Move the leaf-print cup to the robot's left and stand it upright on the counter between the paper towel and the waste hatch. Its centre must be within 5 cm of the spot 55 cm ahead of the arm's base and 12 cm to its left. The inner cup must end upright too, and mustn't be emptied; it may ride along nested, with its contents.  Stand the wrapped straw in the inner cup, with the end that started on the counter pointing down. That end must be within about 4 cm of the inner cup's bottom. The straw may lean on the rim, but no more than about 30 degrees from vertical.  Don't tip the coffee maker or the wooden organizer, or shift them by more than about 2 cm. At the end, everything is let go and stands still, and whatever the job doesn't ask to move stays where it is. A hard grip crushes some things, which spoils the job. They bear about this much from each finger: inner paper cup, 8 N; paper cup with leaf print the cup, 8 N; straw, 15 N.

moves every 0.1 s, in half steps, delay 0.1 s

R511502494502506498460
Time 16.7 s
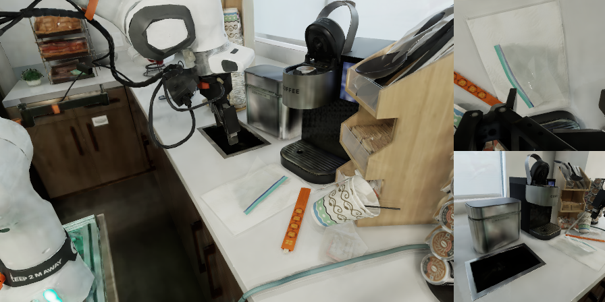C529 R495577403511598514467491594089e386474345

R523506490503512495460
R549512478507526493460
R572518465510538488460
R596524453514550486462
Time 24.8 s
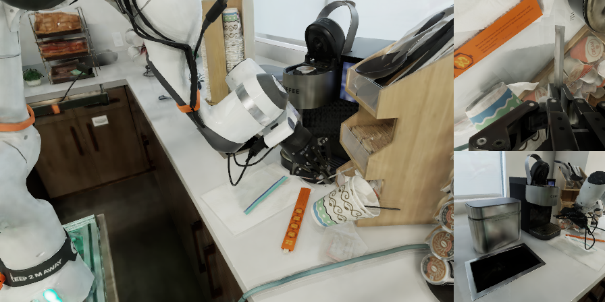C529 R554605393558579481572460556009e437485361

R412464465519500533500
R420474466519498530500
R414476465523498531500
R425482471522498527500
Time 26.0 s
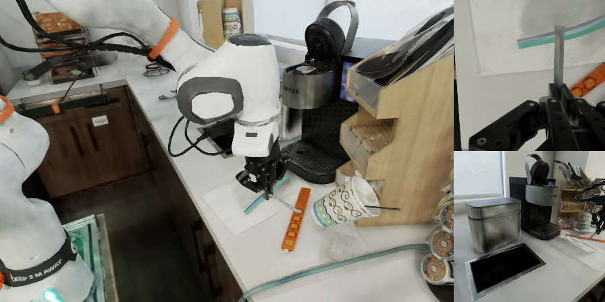C529 R510606377502599515589492545009e413475353

R422546467531502532500
R448532478524502523500
R470526486519502515500
R493516493513500508500
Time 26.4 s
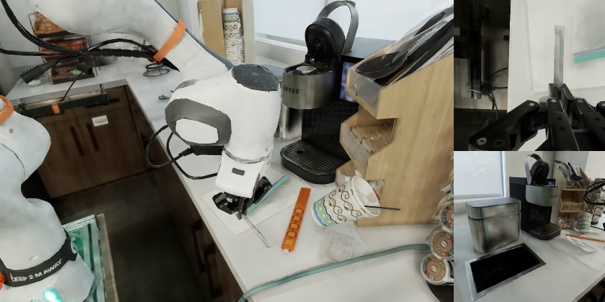C529 R497612372487596525590501544009e413475352

R506510499511500504500
R516504500508502501500
R520502499508502499500
R522502499508502499500
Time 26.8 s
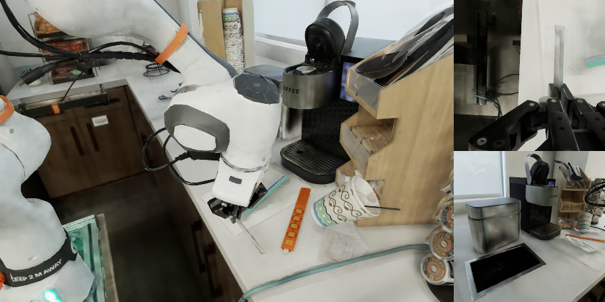C529 R495613372484595527590502544009e414475351

R522502499508502499500
R520502497
R518502499
R512502500
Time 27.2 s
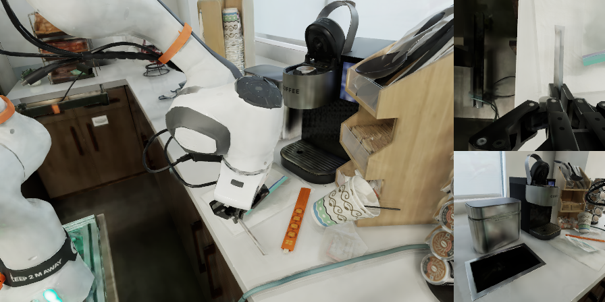C529 R497613371485594530590500544009e415475351

R507500503
hold
hold
R496498501
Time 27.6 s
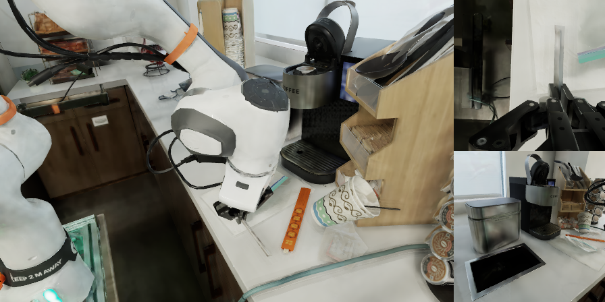C529 R498614372485594530590500544009e417476351

R496498501
R496498501
hold
hold
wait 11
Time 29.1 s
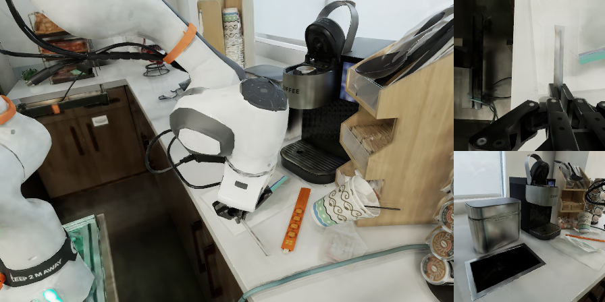C529 R498613372485594530590500544009e416475351

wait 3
R502512500
R502520500
R502532500
R504544501
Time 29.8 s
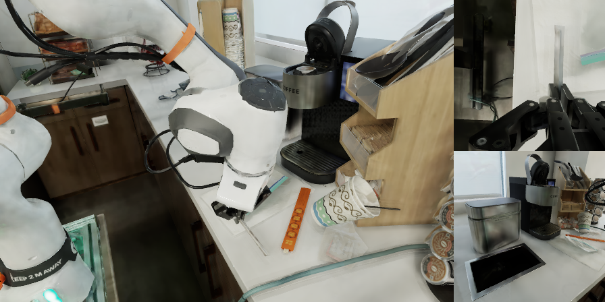C529 R496614372484594530590501543009e417476351

R508548501
R510550500
R512538498
R514528498
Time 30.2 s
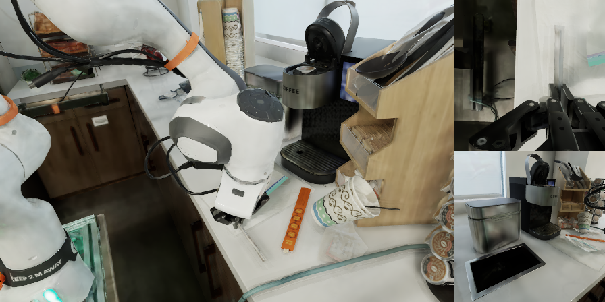C529 R496619372484594530590501543009e419476351

R514520498
R514514500
R514512500499500496516
R514512500499500496516
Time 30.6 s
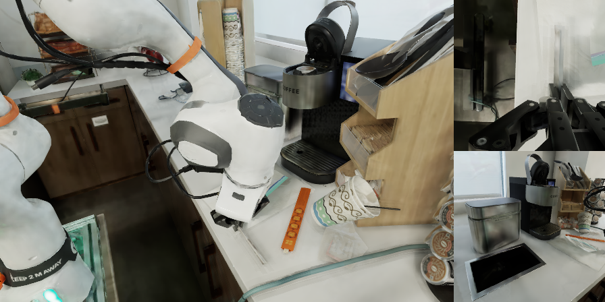C529 R496619372485594530590501543011e420477351

R512512500500498498513
R508510501500498500505
R506508501
R506502501
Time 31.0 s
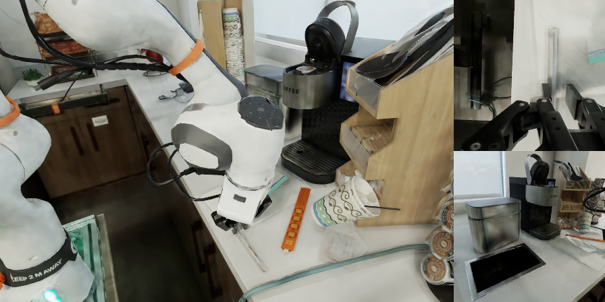C529 R497621372485594530590500544024e422477352

R506500501
R504498501
hold
hold
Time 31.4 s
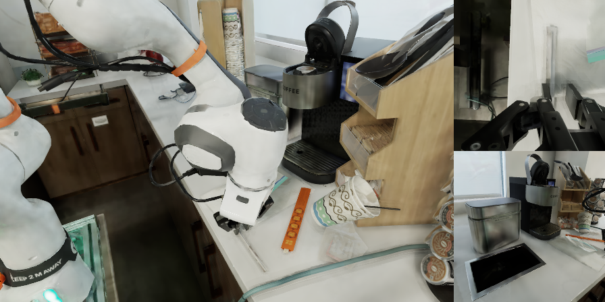C529 R498621372485594530590500544024e423477352

hold
R498486498
R500472498
R509446495500500500540
